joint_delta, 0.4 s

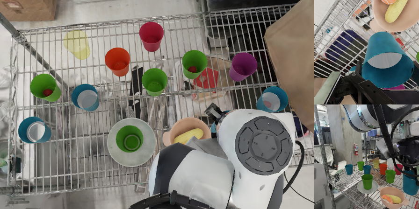R joints 7 29 -22 -117 12 159 24, 641 -187 179, 24 -15 -96, 71 70 7, 75. Camera 531 -2 855, 25 -2 -97, -8 -100 0

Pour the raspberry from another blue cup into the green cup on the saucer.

R634488428494471442716459
